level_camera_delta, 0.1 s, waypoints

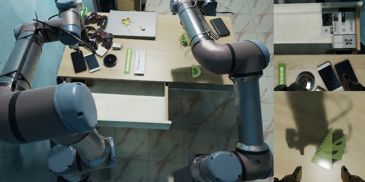R 322 927 928, 0 100 0, -96 0 -27, 78. L -274 784 619, 0 100 0, -100 0 8, 72. Camera 997, -2 89 45, 100 2 0

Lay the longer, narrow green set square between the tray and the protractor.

R499527497500501500500 L499500500500499501501
